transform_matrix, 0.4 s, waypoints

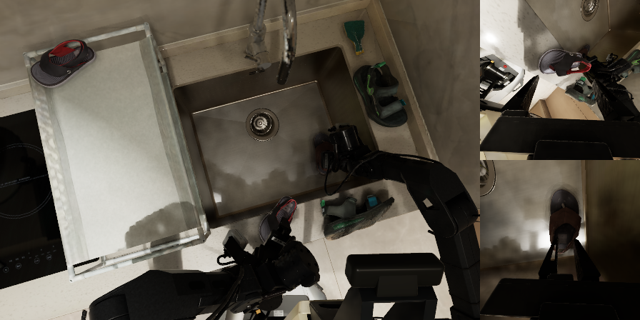R 444 -129 77, 27 1 -96, 3 -100 0, 26. L 223 94 304, 43 -21 -88, 77 -42 48, 94. Camera 295 194 1054, 14 -3 -99, -2 -100 3
right matrix: 0.962 0.033 0.271 0.444 0.032 -0.999 0.006 -0.129 0.271 0.003 -0.962 0.077; gripper: 0.026
left matrix: 0.472 0.771 0.428 0.223 0.882 -0.423 -0.211 0.094 0.019 0.477 -0.879 0.304; gripper: 0.094

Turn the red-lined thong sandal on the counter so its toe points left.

right matrix: 0.962 0.033 0.272 0.444 0.033 -0.999 0.006 -0.128 0.272 0.003 -0.962 0.077
left matrix: 0.476 0.776 0.414 0.218 0.880 -0.422 -0.220 0.092 0.004 0.468 -0.883 0.302
